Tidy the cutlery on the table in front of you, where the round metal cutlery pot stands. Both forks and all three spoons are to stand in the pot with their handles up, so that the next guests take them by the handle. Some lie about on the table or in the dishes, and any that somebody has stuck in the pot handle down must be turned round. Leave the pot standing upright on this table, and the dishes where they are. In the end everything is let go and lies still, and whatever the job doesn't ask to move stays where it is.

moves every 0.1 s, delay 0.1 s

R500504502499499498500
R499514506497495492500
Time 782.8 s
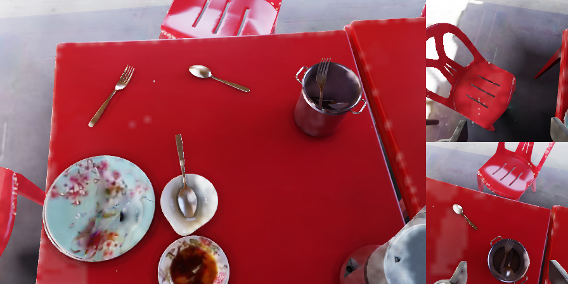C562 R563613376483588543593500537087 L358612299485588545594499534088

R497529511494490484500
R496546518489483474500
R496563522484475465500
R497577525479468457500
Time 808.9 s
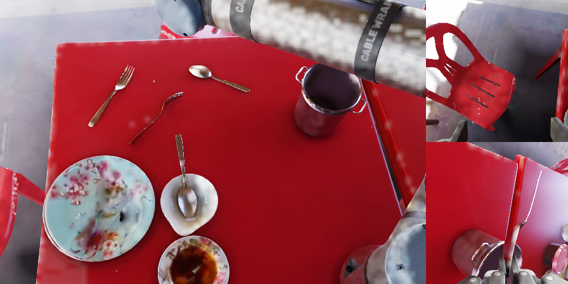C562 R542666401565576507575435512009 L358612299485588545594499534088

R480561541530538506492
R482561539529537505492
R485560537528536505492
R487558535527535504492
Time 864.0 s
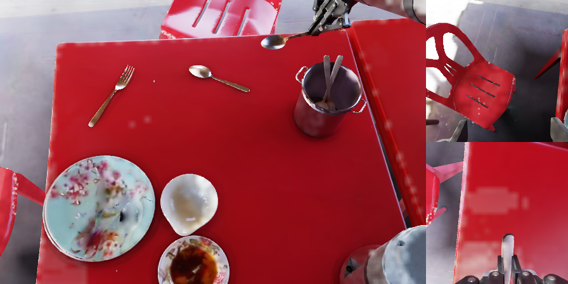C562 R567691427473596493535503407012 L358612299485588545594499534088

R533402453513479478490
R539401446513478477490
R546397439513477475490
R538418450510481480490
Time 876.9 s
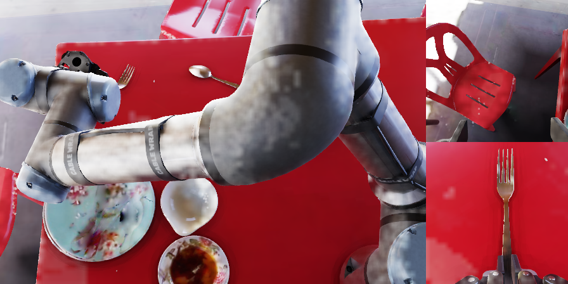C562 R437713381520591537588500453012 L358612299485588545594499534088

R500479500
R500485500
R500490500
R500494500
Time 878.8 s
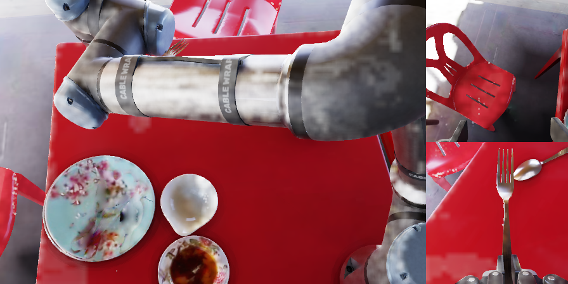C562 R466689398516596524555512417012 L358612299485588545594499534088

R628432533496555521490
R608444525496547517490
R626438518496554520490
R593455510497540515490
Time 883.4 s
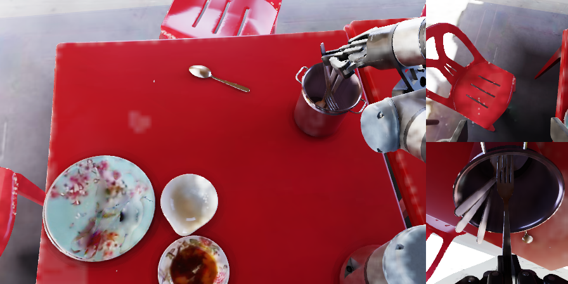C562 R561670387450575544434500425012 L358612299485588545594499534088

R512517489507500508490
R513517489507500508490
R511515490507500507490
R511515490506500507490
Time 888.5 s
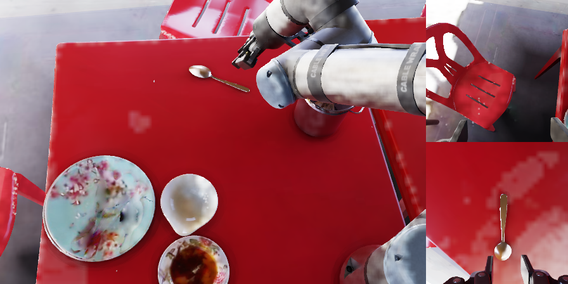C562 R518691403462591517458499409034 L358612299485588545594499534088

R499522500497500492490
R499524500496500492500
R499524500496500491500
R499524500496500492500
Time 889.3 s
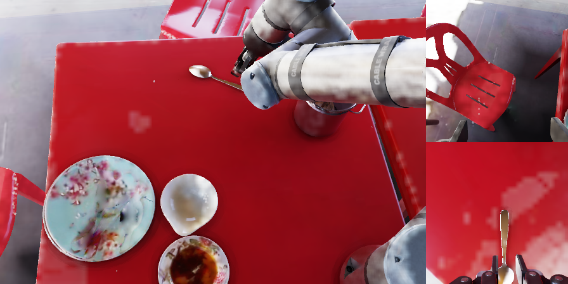C562 R518702403474596512458500409023 L358612299485588545594499534088

R499520499497500493500
R499518500497500494500
R499517500497500494500
R499515500498500495500
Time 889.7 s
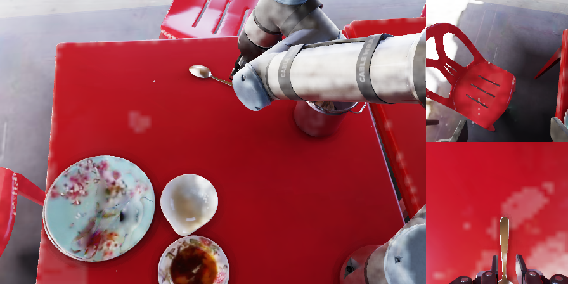C562 R518707403479597509458500409023 L358612299485588545594499534088

R499514500498500495500
R499513500498500496500
R499510500499500496500
R499509500
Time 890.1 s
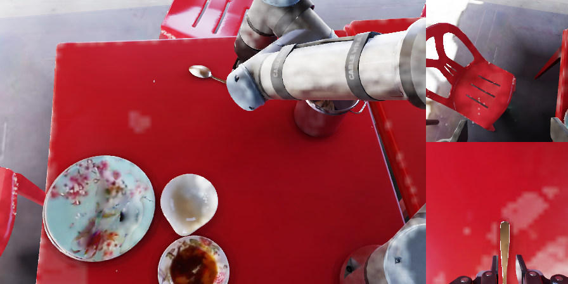C562 R518710403483598508458500409023 L358612299485588545594499534088

R499508500
R499508500
R499508500
R499507500
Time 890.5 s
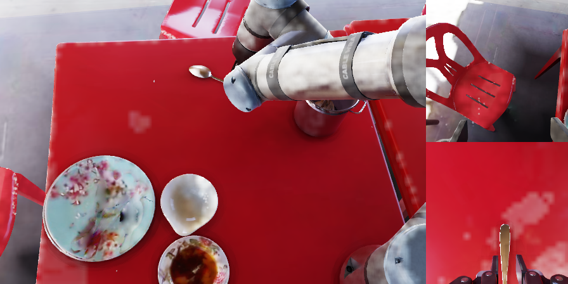C562 R517712403484598508458500409023 L358612299485588545594499534088

R500507500
R500506500
R500505500
R500505500
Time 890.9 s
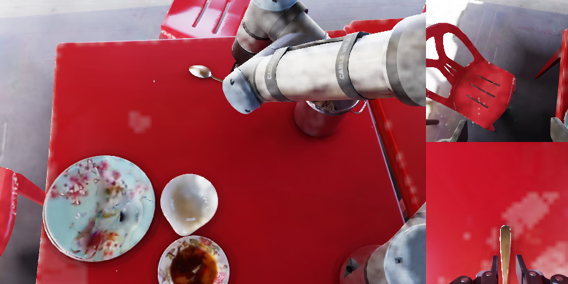C562 R517714403484598508458500409023 L358612299485588545594499534088

R500505500
R501505499
R501505499
R501505499
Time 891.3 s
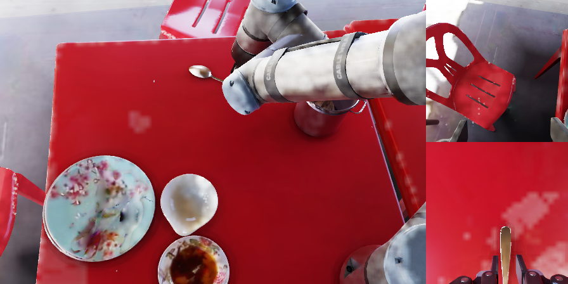C562 R517714403484598508458500409023 L358612299485588545594499534088

R500505500
R500505500
R500505500
R500505500
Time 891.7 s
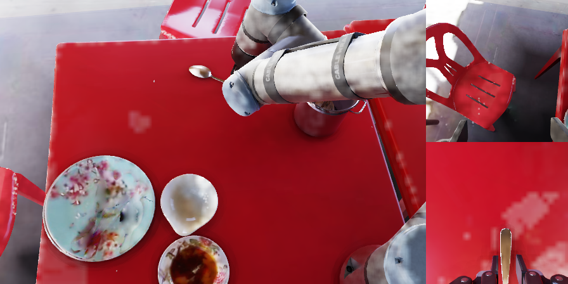C562 R517716403484598508458500409023 L358612299485588545594499534088

R500504500
R501503499
R501502499
hold
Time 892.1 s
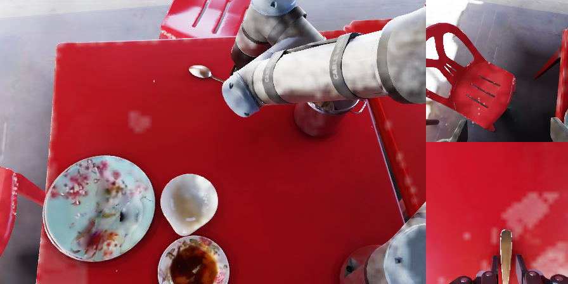C562 R517716403484598508458500409023 L358612299485588545594499534088

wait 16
R501502499
R501502499
R501502499
R501502499
R501502499
R501502499
R501502499
R501502499
R501502499
R501502499
R501502499
R501502499
R501502499
R501502499
R501502499
R501503499499500500477
R501503499499500500477
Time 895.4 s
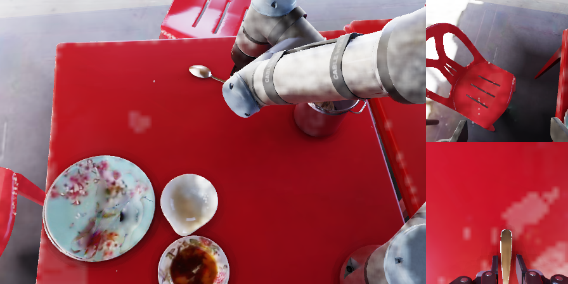C562 R517716403484598508458500409023 L358612299485588545594499534088

R501503499499500500477
R501503499
R502501499500500499490
R502499499500500499490
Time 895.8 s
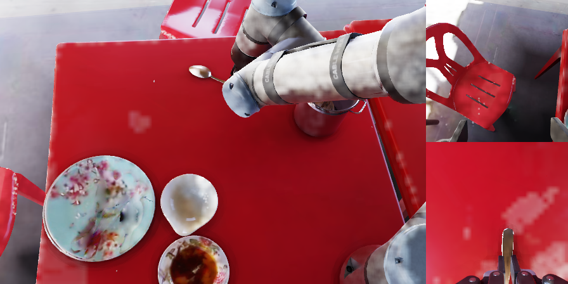C562 R517716403484598508458500409010 L358612299485588545594499534088

R502493499500500499490
R502487499
R501482499
R500477500
R499475501
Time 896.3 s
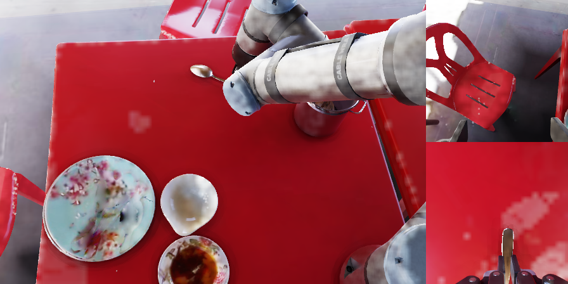C562 R518714402484599507458500409010 L358612299485588545594499534088

R499478501
R499483501
R499489501
R499493500
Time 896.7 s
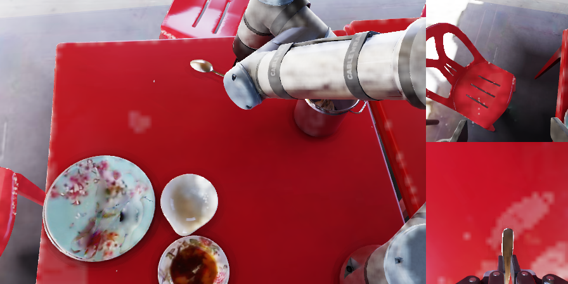C562 R518709402485599507458500409010 L358612299485588545594499534088

R499496500
R499497500
R499498500
R499498501
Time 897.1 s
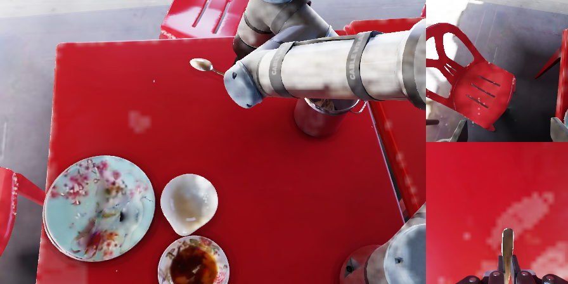C562 R518708402484599507458500409010 L358612299485588545594499534088

hold
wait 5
R502498499500499499490
R507491499502496497490
R514480499505490493490
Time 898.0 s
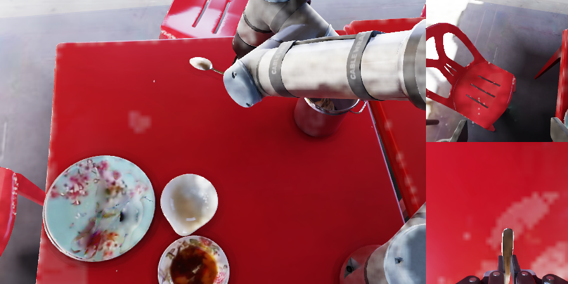C562 R518708402485599508458501409010 L358612299485588545594499534088

R523467498508483488490
R533453496511475483490
R544440494513468478490
R554427492515462473490
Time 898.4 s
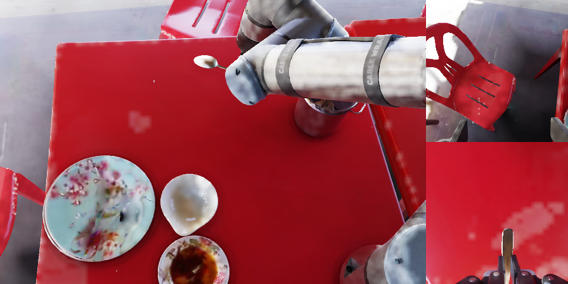C562 R523699402494599513473511404010 L358612299485588545594499534088

R563417490515457469490
R571408488515454465490
R577403486514452461490
R581400485513452459490
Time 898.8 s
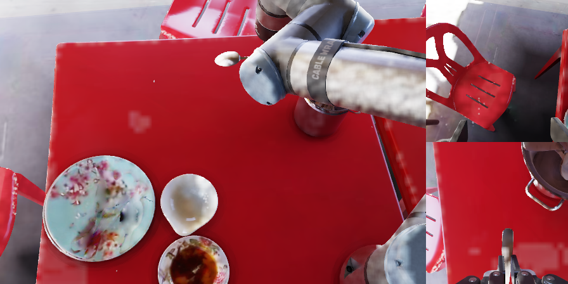C562 R538679400512596527513526404010 L358612299485588545594499534088

R583401484511453457490
R582404484509455457490
R578410485508459458490
R572418486506463461490
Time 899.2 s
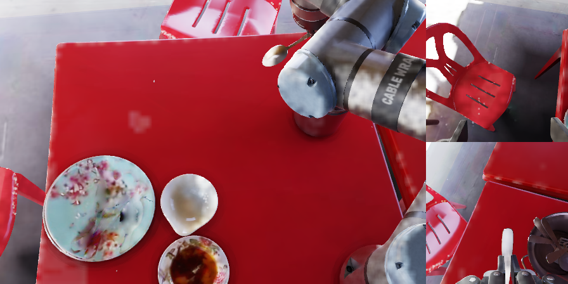C562 R558655396530584544556521420010 L358612299485588545594499534088

R563430487505469465490
R551443489503475471490
R537459492502482479490
R524474495501489486490
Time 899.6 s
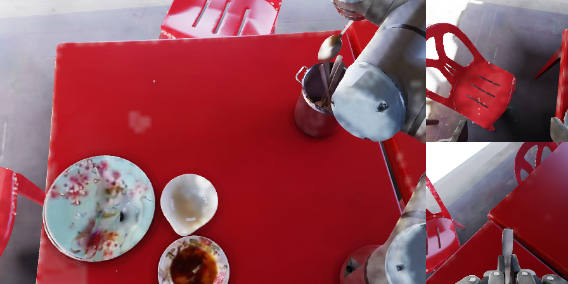C562 R572638393540573556578505438010 L358612299485588545594499534088

R514486497501493492490
R507493498500497496490
R504498499
hold
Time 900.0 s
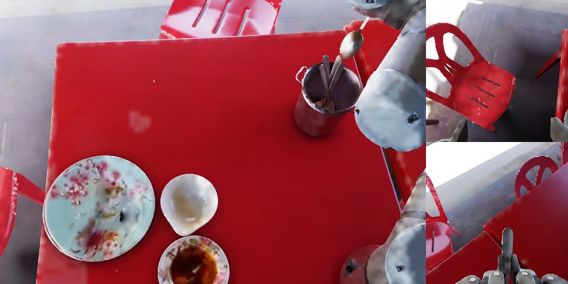C562 R575635392541570559581501442010 L358612299485588545594499534088

hold
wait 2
R500506498501500499490
R499512497
R498517495503500498490
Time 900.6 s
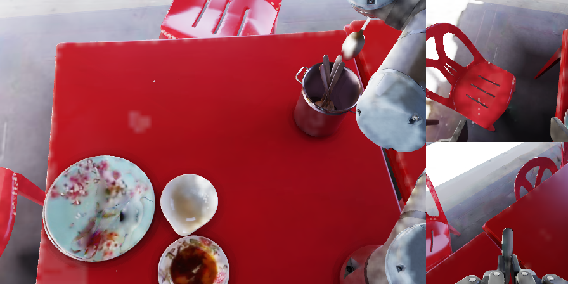C562 R576635392542569559582500442010 L358612299485588545594499534088

R496520494503500498490
R496522494503500498490
R496518495503500498490
R497519495503500498490
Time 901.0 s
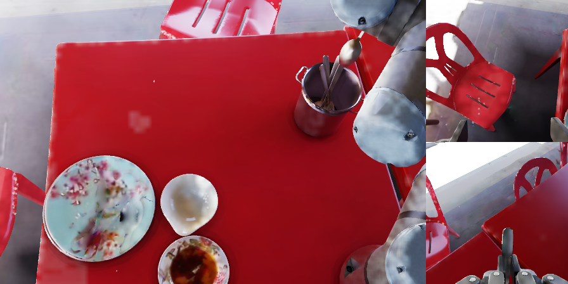C562 R575640391543567560582500442010 L358612299485588545594499534088

R497519495503500498490
R497521494503500498490
R496522494503500498490
R496523493503500498490
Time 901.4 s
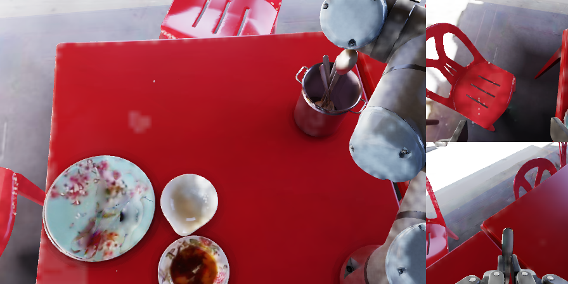C562 R575645389544565562582500442010 L358612299485588545594499534088

R497519494
R497519494503499499490
R497520494
R496521494503499499490
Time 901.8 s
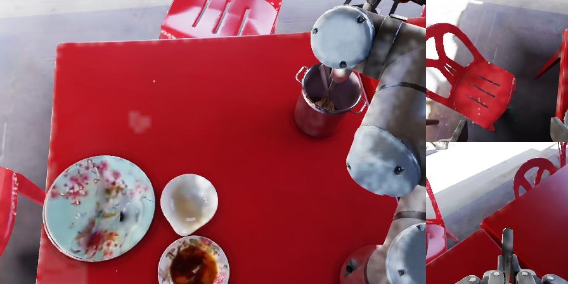C562 R574650388545563563582500442010 L358612299485588545594499534088

R496522494503500498490
R496523494503500498490
R496519495503500498490
R496520495503500498490
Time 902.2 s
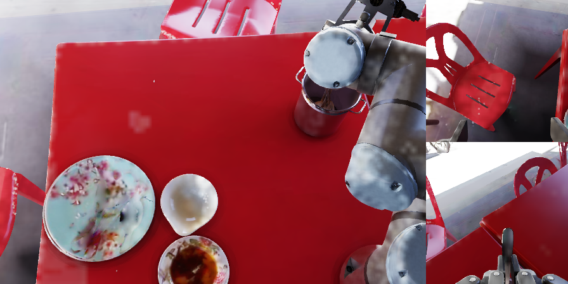C562 R574655387546561565582500442010 L358612299485588545594499534088

R496520495503500498490
R496522494503500498490
R495523494503500498490
R495523494503500498490
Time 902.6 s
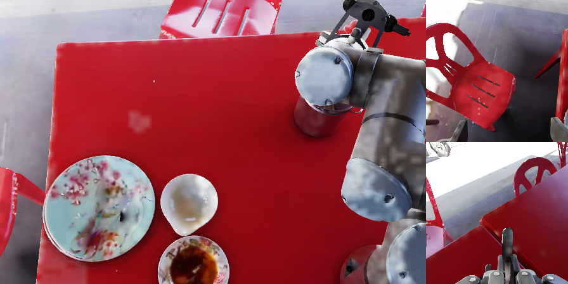C562 R573660385547559566582500442010 L358612299485588545594499534088

R496520495
R496520495
R496520495502500498490
R495522495503500498490
